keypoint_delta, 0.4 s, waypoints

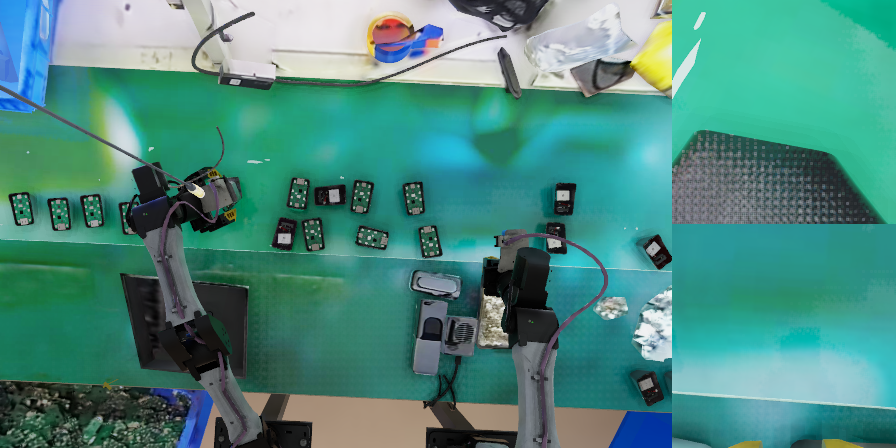R 333 1354 15, -4 88 47, 100 2 4, 17. L -231 1433 157, 57 76 32, 39 9 -92, 71. Camera 1489, 1 100 7, 100 -1 0

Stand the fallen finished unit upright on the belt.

R373509534505490516496491513 L487462455356559487407549456
